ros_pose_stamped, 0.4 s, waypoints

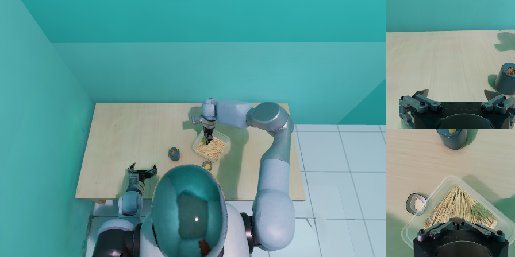R 498 -116 74, -16 5 -99, 98 7 -16, 1. L 413 222 95, 79 -9 -60, -14 -99 -2, 104. Camera -42 -8 1335, 45 -3 -89, -10 -100 -2
right_pose: {position: {x: 0.4977, y: -0.1159, z: 0.0736}, orientation: {x: -0.681, y: -0.727, z: 0.036, w: 0.078}}
right_gripper: {position: 0.0006}
left_pose: {position: {x: 0.4125, y: 0.2217, z: 0.0954}, orientation: {x: 0.893, y: -0.066, z: 0.445, w: 0.020}}
left_gripper: {position: 0.1036}

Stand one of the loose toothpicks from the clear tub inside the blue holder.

right_pose: {position: {x: 0.4982, y: -0.1063, z: 0.1162}, orientation: {x: -0.706, y: -0.696, z: -0.058, w: 0.115}}
right_gripper: {position: 0.0000}
